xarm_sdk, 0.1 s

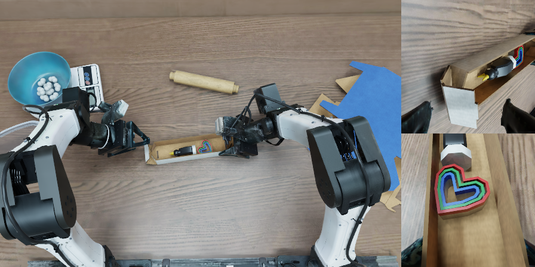R 330 -34 18, -5 75 -66, 100 5 -2, 57. L 320 187 65, 7 -69 -72, 1 -72 69, 52. Camera 26 22 900, 36 0 -93, -2 -100 -1
right.set_servo_cartesian([329.6, -33.7, 18.0, -178.2, -48.6, 91.6])
right.set_gripper_position(528)
left.set_servo_cartesian([320.0, 186.9, 65.4, 136.2, -2.4, 3.0])
left.set_gripper_position(482)

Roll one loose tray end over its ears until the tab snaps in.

right.set_gripper_position(505)
left.set_servo_cartesian([296.9, 170.0, 39.9, 136.1, 2.0, 5.4])
left.set_gripper_position(483)
